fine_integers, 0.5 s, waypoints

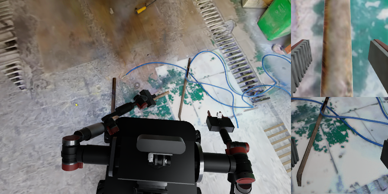R 308 -397 328, 77 1 -64, 0 -100 -2, 70. L 468 -1 37, 27 -44 -86, -85 -52 0, 50. Camera 11 49 1519, 30 1 -95, 6 -100 1
30785,-39742,32849,-28303,90,-13215,7000,46797,-82,3743,24381,-13719,6752,5020

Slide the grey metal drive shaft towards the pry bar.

30761,-39732,32846,-28300,91,-13220,7000,46579,148,7319,24418,-13760,6684,4980
